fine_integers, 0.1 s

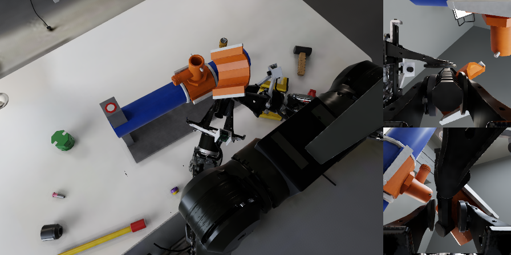R 223 -77 245, 68 62 38, -67 34 66, 35. L 211 -54 217, 53 -74 42, 68 66 31, 23. Camera -6 206 852, 30 -21 -93, -58 -82 0
22327,-7731,24526,354,12880,13324,3540,21142,-5430,21670,6995,9225,-5335,2348

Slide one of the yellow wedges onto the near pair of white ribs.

20337,-10133,22832,303,13505,12906,3588,21156,-5440,21668,7007,9235,-5324,960
